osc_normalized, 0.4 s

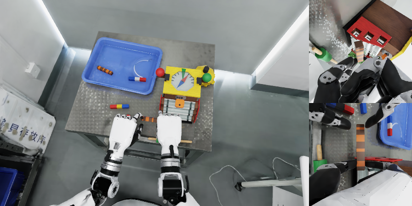R 458 -9 93, 54 37 -76, 80 6 60, 13, tips -5 120 208, -5 150 202, -15 117 145, -33 120 143, -51 125 142. L 439 47 106, 56 -73 -40, 64 7 77, 22, tips 86 103 176, 87 156 181, 74 120 126, 90 120 117, 107 125 111. Camera 220 -48 799, 40 9 -91, 21 -98 0

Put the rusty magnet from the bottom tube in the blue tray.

[0.000, 0.000, 0.000, -0.002, 0.003, 0.004, 1.00, 0.000, 0.000, 0.000, 0.000, 0.000, 0.000, 0.000, 0.000, 0.000, 0.000, 0.000, 0.000, 0.000, 0.000, 0.000, 0.030, -0.009, -0.027, 0.000, 0.000, 0.000, 0.45, 0.000, 0.000, 0.000, 0.000, 0.000, 0.000, 0.000, 0.000, 0.000, 0.000, 0.000, 0.000, 0.000, 0.000, 0.000]
